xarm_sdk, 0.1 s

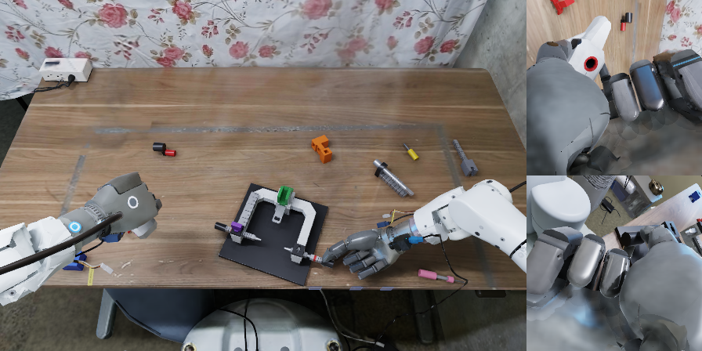R 334 -137 63, -41 91 -9, 4 11 99, 13, tips -47 -143 236, -47 -164 236, -18 -133 140, 0 -134 138, 15 -145 126. L 378 255 199, 44 42 -79, 79 -61 12, 42, tips -65 139 221, -67 193 221, -27 150 121, -12 153 121, 8 162 108. Camera 32 1 866, 55 -1 -84, -1 -100 0
right.set_servo_cartesian([333.6, -136.6, 63.3, 94.9, -4.4, -156.2])
right.set_gripper_position(115)
right.move_thumb(-46.9, -142.6, 235.8)
right.move_index(-46.6, -164.2, 235.5)
right.move_middle(-18.1, -133.4, 139.5)
right.move_ring(0.3, -133.8, 137.7)
right.move_little(15.0, -144.6, 125.8)
left.set_servo_cartesian([378.1, 254.7, 198.9, 171.5, -36.6, 57.4])
left.set_gripper_position(378)
left.move_thumb(-64.7, 138.6, 220.5)
left.move_index(-66.8, 192.7, 221.3)
left.move_middle(-27.4, 149.7, 120.9)
left.move_ring(-11.7, 152.8, 120.8)
left.move_little(7.7, 162.3, 108.2)

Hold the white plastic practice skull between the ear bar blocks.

right.set_servo_cartesian([333.6, -136.5, 63.0, 94.9, -4.4, -156.2])
right.set_gripper_position(0)
right.move_thumb(-47.0, -142.5, 235.9)
right.move_index(-46.5, -164.1, 235.5)
right.move_little(14.9, -144.7, 125.8)
left.set_servo_cartesian([380.3, 236.6, 196.4, 171.8, -36.9, 52.2])
left.set_gripper_position(0)
left.move_index(-66.6, 192.4, 221.2)
left.move_middle(-27.4, 149.8, 120.8)
left.move_ring(-11.7, 152.7, 120.9)
